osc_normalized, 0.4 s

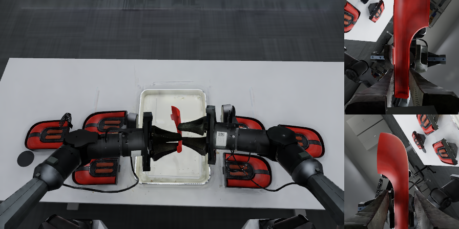R 226 -23 275, 20 95 -24, -56 -9 -83, 36. L 199 -2 293, 11 -98 -18, 56 -9 82, 21. Camera 1 -2 856, 43 1 -90, 0 -100 -2

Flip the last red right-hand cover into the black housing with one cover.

[0.002, 0.001, 0.001, 0.000, 0.000, 0.000, 0.27, 0.000, 0.000, 0.000, 0.000, 0.000, 0.000, 1.00]
